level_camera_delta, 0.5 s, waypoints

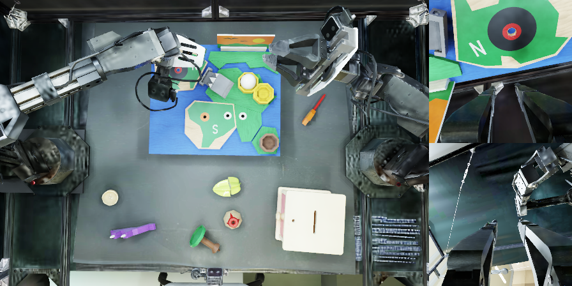R 86 483 175, -96 -16 23, -22 93 -28, 22. L -94 715 275, 11 94 31, -97 3 25, 20. Camera 861, -2 100 5, 100 2 0

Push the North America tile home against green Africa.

R500500500500500500499 L504519501502508502499
